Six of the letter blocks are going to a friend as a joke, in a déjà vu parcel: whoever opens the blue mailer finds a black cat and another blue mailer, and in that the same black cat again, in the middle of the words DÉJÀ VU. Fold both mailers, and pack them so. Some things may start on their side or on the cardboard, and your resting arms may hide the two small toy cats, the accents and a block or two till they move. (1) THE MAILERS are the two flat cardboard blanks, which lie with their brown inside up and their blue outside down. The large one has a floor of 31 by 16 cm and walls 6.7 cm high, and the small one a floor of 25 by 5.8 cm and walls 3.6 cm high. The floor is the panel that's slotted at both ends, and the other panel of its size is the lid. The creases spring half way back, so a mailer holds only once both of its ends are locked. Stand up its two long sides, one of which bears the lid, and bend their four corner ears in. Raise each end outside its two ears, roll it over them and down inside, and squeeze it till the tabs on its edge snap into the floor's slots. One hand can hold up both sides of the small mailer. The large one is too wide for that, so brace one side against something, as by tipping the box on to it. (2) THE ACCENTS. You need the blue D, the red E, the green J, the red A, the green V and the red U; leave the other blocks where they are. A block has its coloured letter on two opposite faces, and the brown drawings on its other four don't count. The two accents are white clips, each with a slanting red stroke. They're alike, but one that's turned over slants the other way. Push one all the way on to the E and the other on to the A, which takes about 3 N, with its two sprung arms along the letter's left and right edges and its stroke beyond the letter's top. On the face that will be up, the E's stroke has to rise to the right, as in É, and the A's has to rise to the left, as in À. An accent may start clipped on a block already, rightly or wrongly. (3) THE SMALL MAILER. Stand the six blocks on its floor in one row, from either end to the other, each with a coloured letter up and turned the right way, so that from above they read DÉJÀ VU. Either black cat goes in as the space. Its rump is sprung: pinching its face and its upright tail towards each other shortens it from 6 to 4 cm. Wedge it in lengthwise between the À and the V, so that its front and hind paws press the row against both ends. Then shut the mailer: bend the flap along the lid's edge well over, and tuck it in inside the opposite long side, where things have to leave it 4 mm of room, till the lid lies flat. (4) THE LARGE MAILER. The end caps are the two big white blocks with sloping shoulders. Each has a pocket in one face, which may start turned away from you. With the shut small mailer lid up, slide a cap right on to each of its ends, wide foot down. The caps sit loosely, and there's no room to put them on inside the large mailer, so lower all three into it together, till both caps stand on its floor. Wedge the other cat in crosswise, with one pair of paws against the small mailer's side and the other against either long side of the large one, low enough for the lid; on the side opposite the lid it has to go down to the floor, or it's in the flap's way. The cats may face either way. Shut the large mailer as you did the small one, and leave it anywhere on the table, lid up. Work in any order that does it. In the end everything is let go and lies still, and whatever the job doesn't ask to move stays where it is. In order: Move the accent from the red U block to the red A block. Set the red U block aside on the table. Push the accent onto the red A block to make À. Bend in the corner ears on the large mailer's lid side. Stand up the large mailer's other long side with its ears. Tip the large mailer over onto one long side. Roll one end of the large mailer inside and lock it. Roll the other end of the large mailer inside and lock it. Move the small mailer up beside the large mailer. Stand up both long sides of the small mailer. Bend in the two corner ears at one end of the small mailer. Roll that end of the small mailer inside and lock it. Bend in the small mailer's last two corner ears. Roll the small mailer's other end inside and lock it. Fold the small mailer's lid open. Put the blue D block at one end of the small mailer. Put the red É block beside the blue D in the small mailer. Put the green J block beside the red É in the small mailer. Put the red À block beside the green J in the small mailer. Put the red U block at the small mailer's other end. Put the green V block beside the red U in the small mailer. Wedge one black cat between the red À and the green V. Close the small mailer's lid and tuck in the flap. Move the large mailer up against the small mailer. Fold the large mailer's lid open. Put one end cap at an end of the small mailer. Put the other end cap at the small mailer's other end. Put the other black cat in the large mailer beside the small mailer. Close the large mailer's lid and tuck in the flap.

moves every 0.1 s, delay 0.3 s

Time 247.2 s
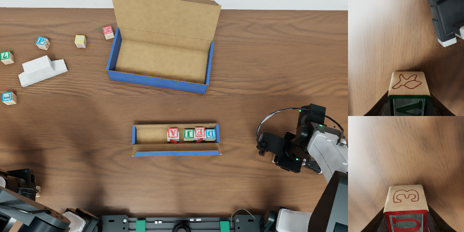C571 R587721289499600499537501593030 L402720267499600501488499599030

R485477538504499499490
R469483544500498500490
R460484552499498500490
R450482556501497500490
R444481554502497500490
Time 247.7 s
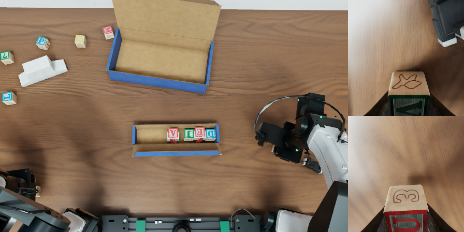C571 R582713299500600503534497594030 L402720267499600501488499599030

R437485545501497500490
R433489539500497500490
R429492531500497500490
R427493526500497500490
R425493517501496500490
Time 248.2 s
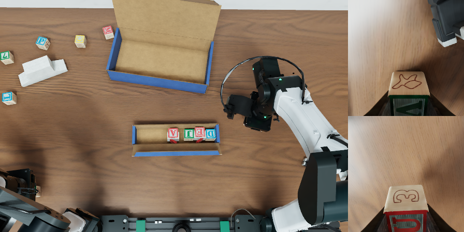C571 R559706317499600504524497597030 L402720267499600501488499599030

R424494512501496500490
R423495503501497500490
R423496499501497500490
R425496490500497500490
R425496486500497500490
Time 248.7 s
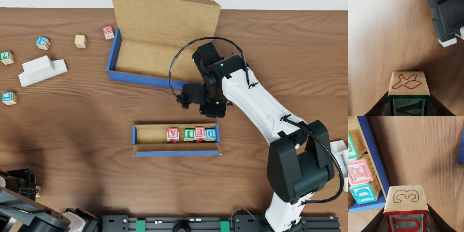C571 R527702324497600503512497599030 L402720267499600501488499599030

R428497479501497500490
R429498475501497500490
R442500475500497499490
R451501479501498499490
R475513485499499497490
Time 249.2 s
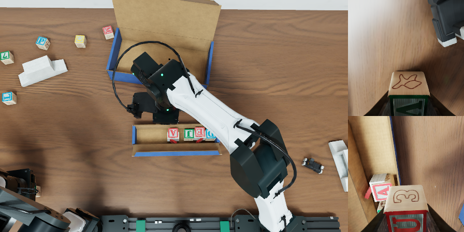C571 R492699315496600502501498600030 L402720267499600501488499599030

R492524490498499495490
R500526497498500495490
R501527500499500496490
R500522503
R501517503500500497490
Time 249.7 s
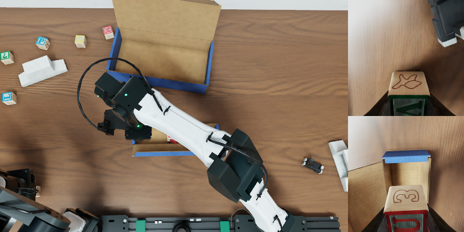C571 R480700307497600500497500600030 L402720267499600501488499599030

R502513503500500497490
R501513503500500497490
R501513503
R501513503
R501510503
R501505502
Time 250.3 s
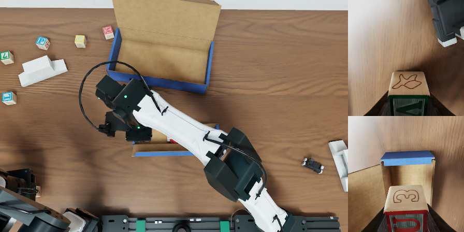C571 R480703307498600500497500600030 L402720267499600501488499599030

R500500502
hold
hold
hold
hold
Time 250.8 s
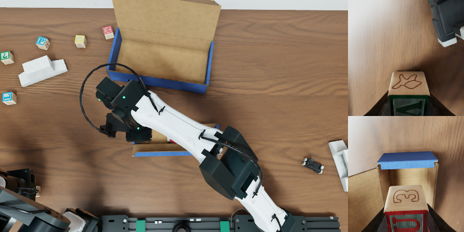C571 R480706307499600499497501600030 L402720267499600501488499599030

R501505501
R502511501499501499490
R503517499
R503521497
R503522497
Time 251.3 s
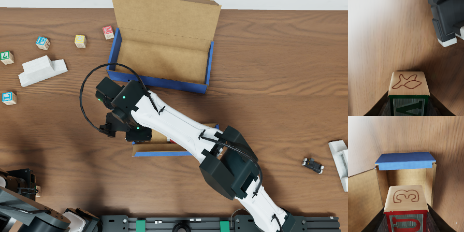C571 R480707308499600500497500600030 L402720267499600501488499599030

R503522497
R503520497
R503519497
R503515497499500499490
R502512498
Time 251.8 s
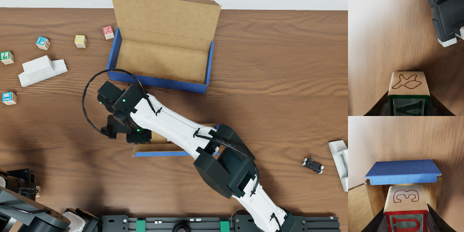C571 R480714308499600500497500600030 L402720267499600501488499599030

R498508499500500500490
R492506500
R494508499
R495507499
R496502499
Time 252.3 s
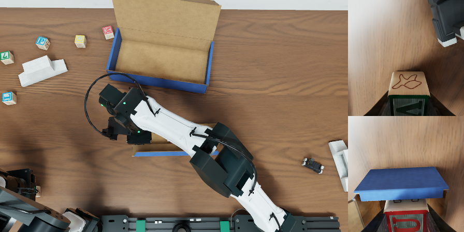C571 R479718308499600500497500600030 L402720267499600501488499599030

R496500499
R496500499
R497500498
R497500498
R497500498
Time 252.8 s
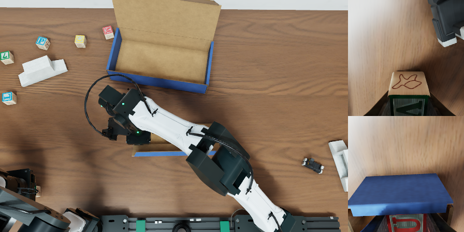C571 R479720308500600500498500600030 L402720267499600501488499599030

R497500498
R498500498
R498500499
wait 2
R499500500500500500514 L493485507502502503490
R499500499500500500508 L487471513504504507490
R495477503502500503500 L491472520503513506490
R491454508505500507500 L496477526502522504490
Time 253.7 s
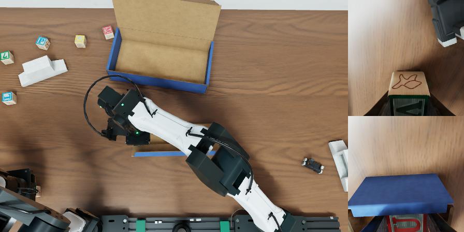C571 R479720308500600500498500600033 L402720267499600501488499599030

R490430510507500509500 L505484534500535502490
R492411509507500511500 L509486540500543502490
R496404509508501511500 L512486546501548503490
R499407509508501511500 L515485547501550503490
R516435501504505505536 L519485547501551503490
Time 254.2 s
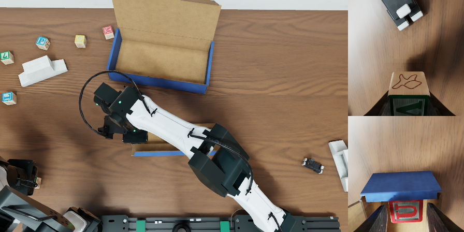C571 R477710309498600501497499600038 L405715276499600502517499598030

R531461494499509500536 L522485547501551503490
R551478485496517497517 L527485545501551503490
R567485481495524495500 L530485543501551503490
R577485477497531497500 L534485540501550503490
R577483476499534500500 L537485539502550503490
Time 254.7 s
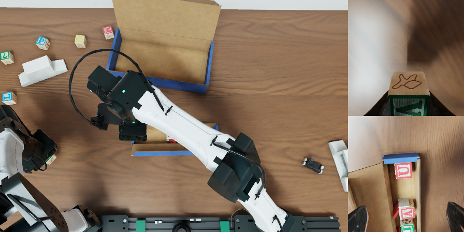C571 R479690307495600504501496600073 L415712292499600503570498572030

R580485472501537501500 L541486536502550503490
R579488471502538502500 L544486534502551503490
R578492470502539502500 L547486529502551503490
R577494471502540503500 L549485527502551503490
R577496473503542503500 L552485523502550503490
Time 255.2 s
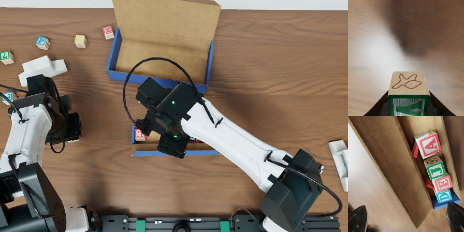C571 R513689294502600499542500591073 L434708306501600503600498507030

R577498475503543503500 L554485521502550503490
R578504478502542502500 L557485515503550503490
R580510479500541501500 L558485512503551502490
R581516482498538500500 L559485506503551502490
R579518485498535500500 L560486503503551502490
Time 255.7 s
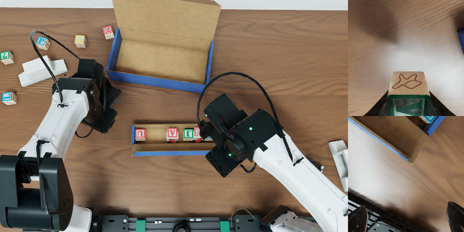C571 R545688284500600503584499555073 L458705313503600502583499444030

R577520489496532501500 L561486497503550502490
R575521494496529501500 L561486494503549501490
R576517502498528501500 L553487494503542501490
R577514505500528501500 L545488495503536501490
R573509506502526500500 L526500494501523502490
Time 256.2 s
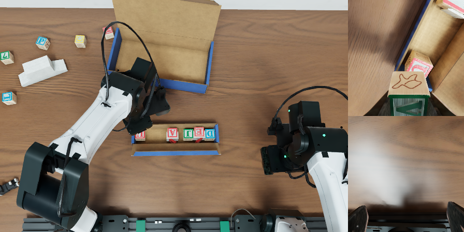C571 R581695282501600500600499497073 L483702310503600501531500405030

R569504509503524499500 L512511492499514503490
R546509504502516500500 L503514496499506503490
R527514500500510501500 L500515498500503502490
R511513499501504501500 L500510501
R507511500 L499505502
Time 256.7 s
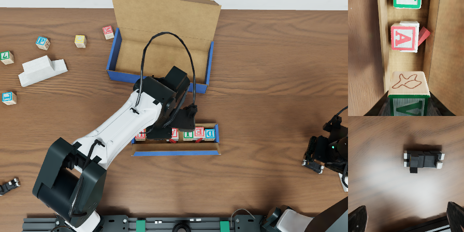C571 R608701284500600499592499460073 L494702306502600499502499400030

R503507498 L499502503
R499505494 L499501502
R497503493 L499501503
R497502493 L499501503
R497502493 L499501502
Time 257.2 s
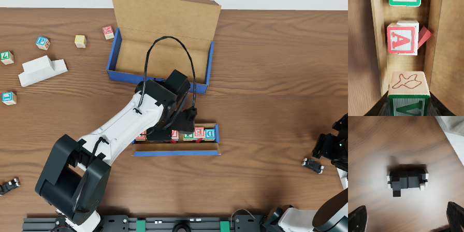C571 R614706286501600500590499455073 L493705306501600499502499400030

R497502493 L499501502
R498501495
R499499498
R499498499
R500498500
R500498500
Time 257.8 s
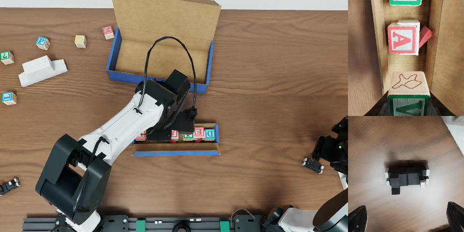C571 R613707284499600499589500454073 L493705306501600500500500400030

R500498500
hold
hold
hold
hold
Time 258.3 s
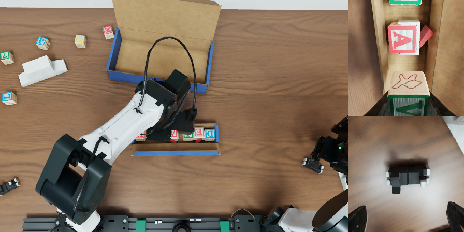C571 R613707284499600500589500455073 L493706307501600500500500400030

L497505502500499500490
L493511503499498500490
L493515501
L494517499
L497517499
L498517499
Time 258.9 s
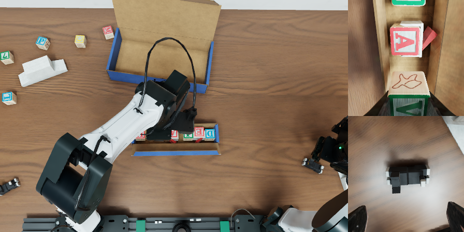C571 R613707284499600500589500455073 L493708307501600500501500400030

L499516499
L498515499
L499512500
L499509500500499500490
L512502503502499499490
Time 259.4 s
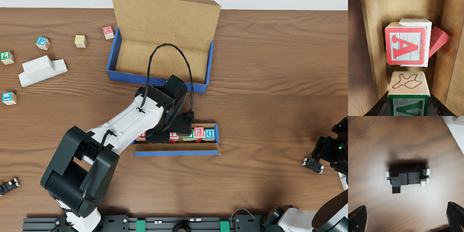C571 R613707284499600500589500455073 L492715307501600500501500400030

L524496505503500498490
L527495507503499498490
L529493508503499497490
L517495504501498498490
L507498499499499500490
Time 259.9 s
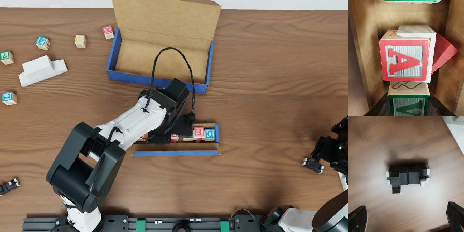C571 R613707284499600500589500455073 L496718307500600500499500400030

L504498499
L505496500
L495493502501499499490
L485491502
L479491501
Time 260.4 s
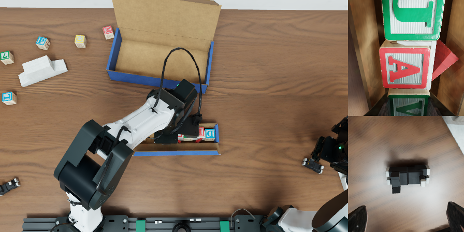C571 R613707284499600500589500455073 L498719308500600500500500400030

L476490501
L477490501
L479490501503501498490
L482493501503501498490
L484495501502502499490
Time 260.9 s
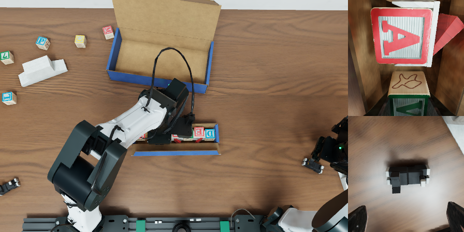C571 R613707284499600500589500455073 L492719307500600498501498400030

L490497502
L493499502501500499490
L495499501
L495499500
L495499500
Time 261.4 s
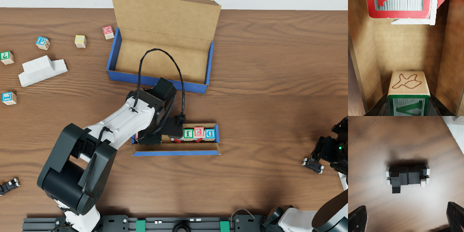C571 R613707284499600500589500455073 L487719307501600499499499400030

L495499500
L495499500
L495499500
L495499500
L496499500
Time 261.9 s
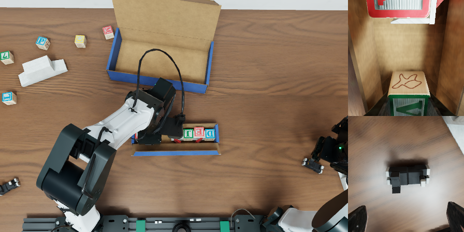C571 R613707284499600500589500455073 L487720307502600499499499400030

L498499500
hold
hold
R499507497 L499499500501500501514
R497514493499500500500 L499499500501500501509
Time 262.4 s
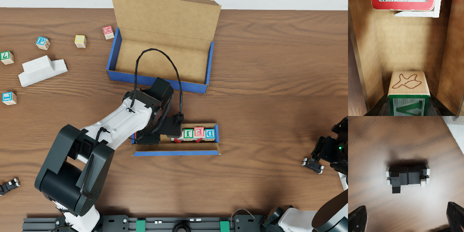C571 R613707284499600500589500455073 L486720307502600499500499400030

R497519494 L504479508504500498500
R499520496 L513456517508500494500
R501519500 L517437519510501493500
R500521501 L519426519511501492500
R499520501 L509438511507497494511
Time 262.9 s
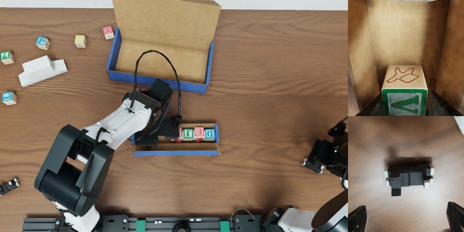C571 R612711283500600500589500455073 L483718306499600499501499400039

R499518501498499502500 L500454505503492496511
R500514501 L486474496500481497506
R500512501 L475485493499471498500
R500509500 L465486492500460497500
R500508499 L458489490499453497500
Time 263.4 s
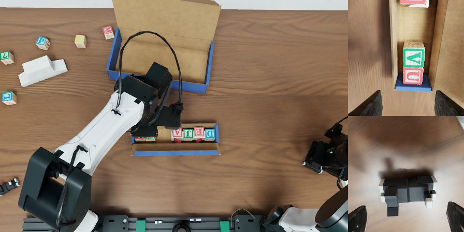C571 R613716284501600501589500455073 L483698308501600503506503400049

R500507499 L456488491501450496500
R500506500 L455488492501450496500
R499506500 L455488491501450496500
R500506500 L455488492501451496500
R500504500 L456487493502451496500
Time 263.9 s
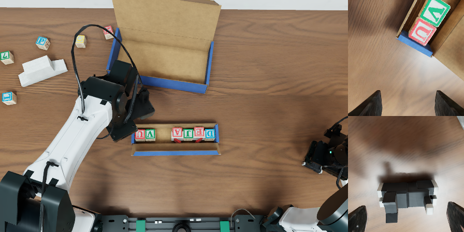C571 R613717284501600501589500455073 L463694305500600504560503420049

R500502501 L456486495503451496500
L460491493501455496500
L464496491498459496500
L475496494499471496500
L484495497500480497500
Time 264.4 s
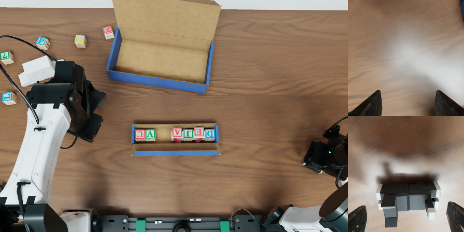C571 R613719283499600499589500455073 L441690302498600504596503473049

L495495502501489497500
L501495504501495497500
L504495506502497497500
L504495507502498497500
L504495507502498497500
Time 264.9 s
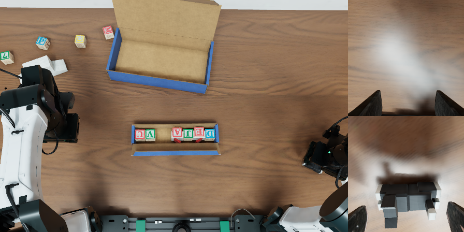C571 R613719283499600499589501455073 L433690299497600500600503499049

L505495507502499497500
L504495507502499498500
L503497506
L503499504
L502500502
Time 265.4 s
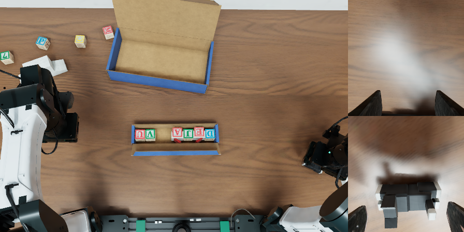C571 R613719283499600499589501455073 L433689300499600501600501501049

hold
hold
hold
R501499500501501499460
R501500500500501499460
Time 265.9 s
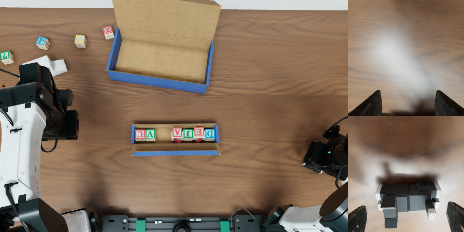C571 R613719283499600499589501455073 L434689300500600502600500502049

R500500499500500500460
R499500499500500500475
R503485507503500497487
R508470515506499495489
R499471525505499496489
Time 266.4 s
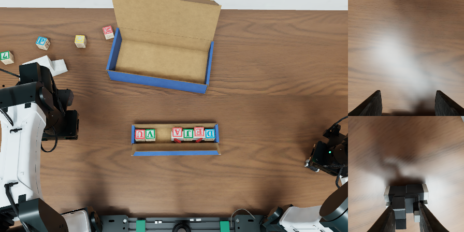C571 R613719284500600500589500455022 L434689300500600502600500502049

R487479531502499498489
R469488541500499501490
R461491550499499501490
R452492555500499501490
R446491553500499501490
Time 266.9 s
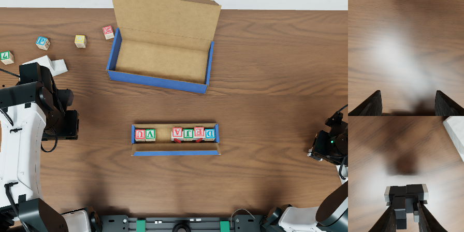C571 R611711294502600504592499460022 L434689300500600502600500502049

R439491545499499501490
R436491540499499501490
R432492533499498501490
R430492528499498501490
R427493520499498501490
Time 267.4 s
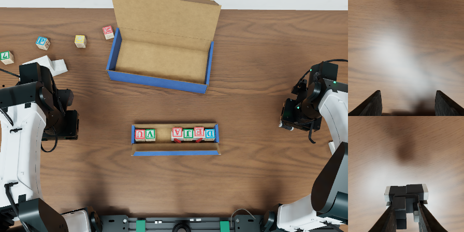C571 R590707316501600505596500471022 L434689300500600502600500502049

R425493515499499501490
R424493507499499501490
R424493502499499500490
R425493494499499500490
R425494490499499500490
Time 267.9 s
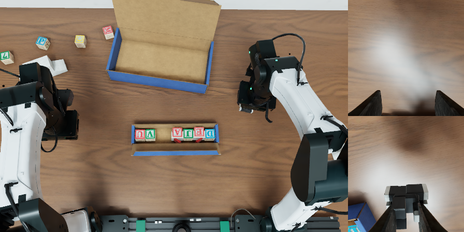C571 R555703327499600505599502484022 L434689300500600502600500502049

R427494483499499500490
R428495479499499500490
R432495472498499500490
R433495469498499499490
R443496469499499499490
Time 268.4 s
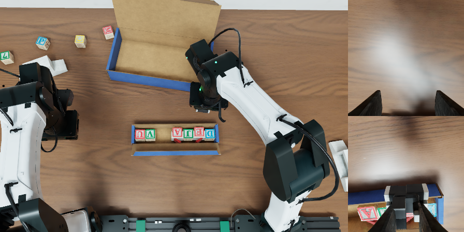C571 R521700323497600504600503495022 L434689300500600502600500502049

R451497472499499499490
R476508478497500497490
R494519485496501495490
R503523491497502495490
R505523495497502496490
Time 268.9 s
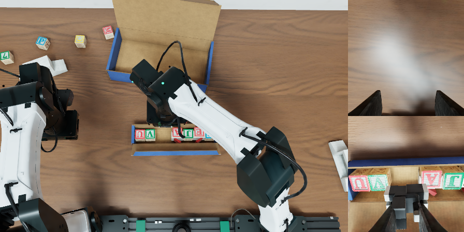C571 R496697311496600503600504504022 L434689300500600502600500502049

R505518497498502497490
R506514497498501497490
R506511496498501497490
R506510496498501497490
R506510496498501497490
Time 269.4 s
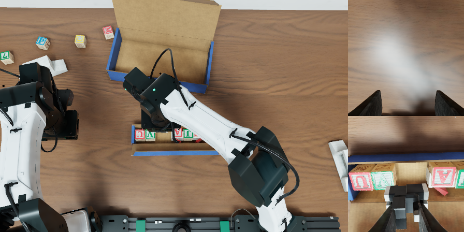C571 R496701310497600501600503503022 L434689300500600502600500502049

R506510496498501497490
R504508497499501497490
R502505499
R502503500
R502501501
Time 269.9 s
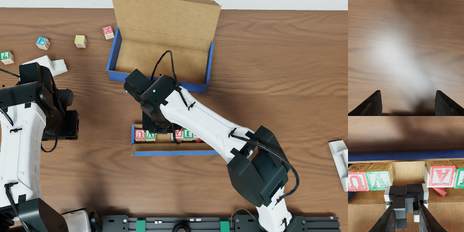C571 R497703309499600500600501503022 L434689300500600502600500502049

hold
hold
hold
hold
hold
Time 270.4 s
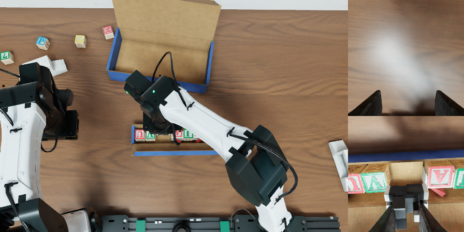C571 R497704309500600500600500502022 L434689300500600502600500502049

R500505500
R501509499499500500490
R501511499
R501511499
R499510499
R500509498
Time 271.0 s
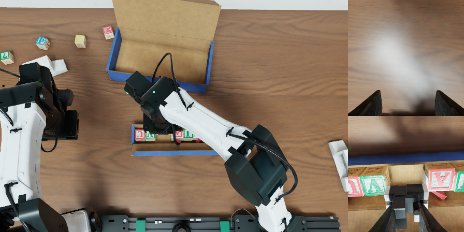C571 R497706309501600500600499502022 L434689300500600502600500502049

R499505499
R499503499
hold
hold
R499505499
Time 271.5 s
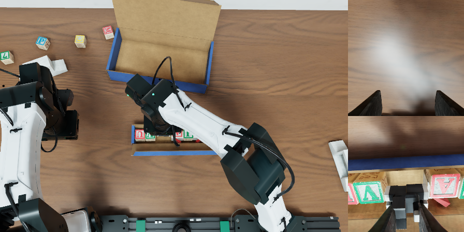C571 R497709309501600500600499502022 L434689300500600502600500502049

R500511498
R502516497
R502517497
R501516498
R500516498
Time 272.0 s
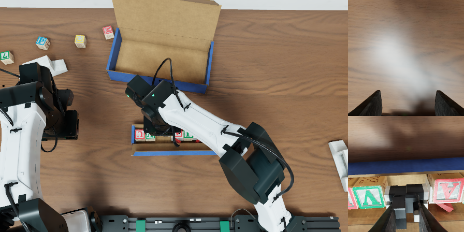C571 R497712309500600500600500502022 L434689300500600502600500502049

R500513499
R499510500
R499505499
R499502499
hold
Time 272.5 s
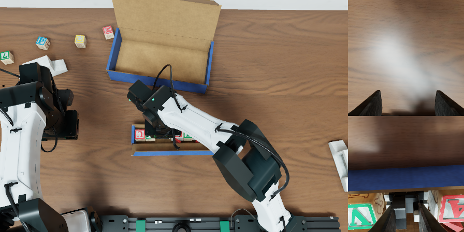C571 R497717309501600500600499502022 L434689300500600502600500502049

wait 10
R500501499500500500514
R500501499500500500509
R501501499500500500514
R501500500500500500507
hold
